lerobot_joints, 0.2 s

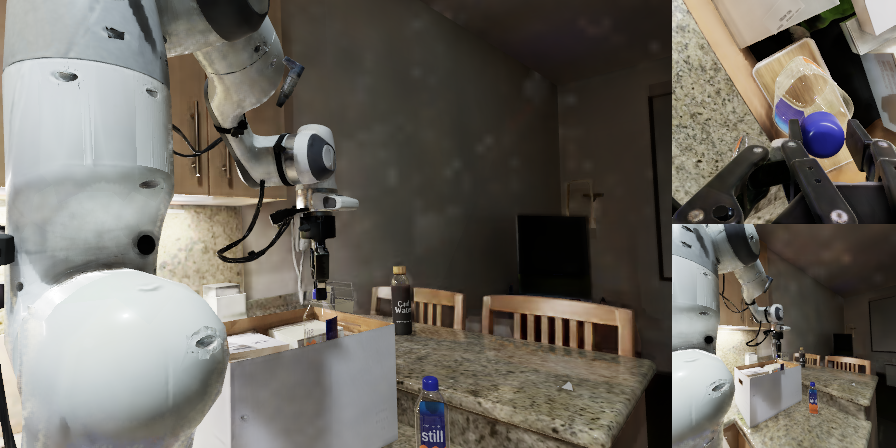R joints -2 -1 31 -116 1 116 66, 478 273 338, 0 0 -100, 60 80 0, 38. Camera -91 -343 460, 71 70 3, 70 -71 -4
{"j1.pos": -1.5, "j2.pos": -1.1, "j3.pos": 30.7, "j4.pos": -116.4, "j5.pos": 1.3, "j6.pos": 116.1, "j7.pos": 66.5, "grip.pos": 44}

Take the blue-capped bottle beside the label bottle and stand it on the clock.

{"j1.pos": -1.6, "j2.pos": -1.7, "j3.pos": 30.6, "j4.pos": -115.9, "j5.pos": 1.5, "j6.pos": 114.6, "j7.pos": 66.2, "grip.pos": 90}
